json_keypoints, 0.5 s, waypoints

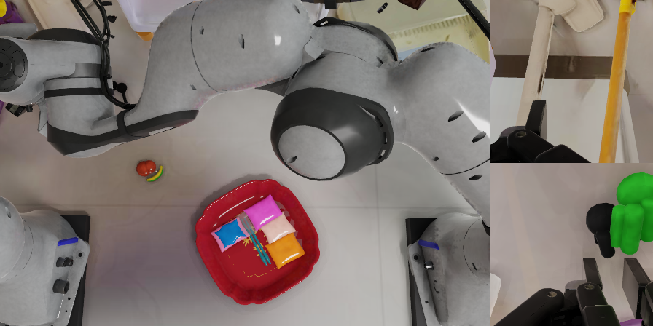R 314 413 15, 26 29 -92, -80 59 -4, 23. L 350 446 416, 51 0 -86, -2 100 -2, 89. Camera -13 -4 860, 21 1 -98, 1 -100 -1
{"right": {"points": [282.3, 378.3, 125.7, 331.3, 400.4, 16.2, 296.7, 426.0, 14.4]}, "left": {"points": [289.7, 446.5, 519.3, 349.3, 500.5, 414.9, 351.6, 391.8, 416.6]}}

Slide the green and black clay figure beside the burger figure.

{"right": {"points": [265.7, 357.1, 127.6, 314.9, 381.1, 18.8, 280.6, 406.5, 17.2]}}
